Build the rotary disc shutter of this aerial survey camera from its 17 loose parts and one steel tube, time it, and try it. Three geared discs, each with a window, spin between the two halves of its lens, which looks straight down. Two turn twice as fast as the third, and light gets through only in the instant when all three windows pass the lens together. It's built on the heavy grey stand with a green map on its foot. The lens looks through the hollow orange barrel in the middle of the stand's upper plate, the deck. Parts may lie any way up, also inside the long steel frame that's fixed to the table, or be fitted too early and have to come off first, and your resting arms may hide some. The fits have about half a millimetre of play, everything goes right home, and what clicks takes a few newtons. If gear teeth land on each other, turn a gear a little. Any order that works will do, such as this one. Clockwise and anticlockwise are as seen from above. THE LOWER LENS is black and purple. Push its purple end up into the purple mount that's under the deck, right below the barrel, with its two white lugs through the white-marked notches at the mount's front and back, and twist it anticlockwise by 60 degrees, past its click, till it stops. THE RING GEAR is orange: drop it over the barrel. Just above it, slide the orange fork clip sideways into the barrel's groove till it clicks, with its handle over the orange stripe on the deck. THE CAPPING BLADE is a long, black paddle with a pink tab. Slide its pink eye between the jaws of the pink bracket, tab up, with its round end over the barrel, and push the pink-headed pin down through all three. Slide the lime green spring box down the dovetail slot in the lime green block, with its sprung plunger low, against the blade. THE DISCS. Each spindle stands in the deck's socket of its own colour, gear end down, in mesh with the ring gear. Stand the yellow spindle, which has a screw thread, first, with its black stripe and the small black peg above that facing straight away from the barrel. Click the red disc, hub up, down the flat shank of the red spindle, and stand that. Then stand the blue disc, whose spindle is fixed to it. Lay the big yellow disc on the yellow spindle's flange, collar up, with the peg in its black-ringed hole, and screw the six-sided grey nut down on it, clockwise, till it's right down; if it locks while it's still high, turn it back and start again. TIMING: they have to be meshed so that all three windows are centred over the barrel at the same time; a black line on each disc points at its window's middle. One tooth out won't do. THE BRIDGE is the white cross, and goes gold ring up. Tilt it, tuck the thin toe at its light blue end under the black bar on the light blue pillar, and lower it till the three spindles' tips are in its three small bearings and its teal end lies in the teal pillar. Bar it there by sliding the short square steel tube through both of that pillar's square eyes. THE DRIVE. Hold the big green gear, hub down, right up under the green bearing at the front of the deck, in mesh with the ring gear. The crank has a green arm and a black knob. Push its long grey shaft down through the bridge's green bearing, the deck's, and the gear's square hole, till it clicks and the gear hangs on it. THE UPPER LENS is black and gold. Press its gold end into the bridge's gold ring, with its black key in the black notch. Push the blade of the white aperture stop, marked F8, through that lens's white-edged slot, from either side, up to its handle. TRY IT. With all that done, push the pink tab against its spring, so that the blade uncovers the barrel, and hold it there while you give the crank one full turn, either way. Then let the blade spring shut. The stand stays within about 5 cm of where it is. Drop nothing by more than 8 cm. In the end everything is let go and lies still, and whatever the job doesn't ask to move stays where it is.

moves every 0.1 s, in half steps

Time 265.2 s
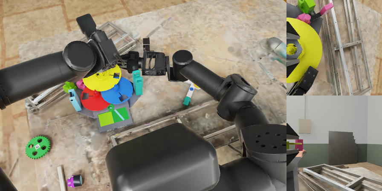C559 R460669392400503506503600501017e572650333 L457655375473586542584499555035e415592290

R500500500500500500495
R500500500500500500495
R500500500500500500495
R500500500500500500495
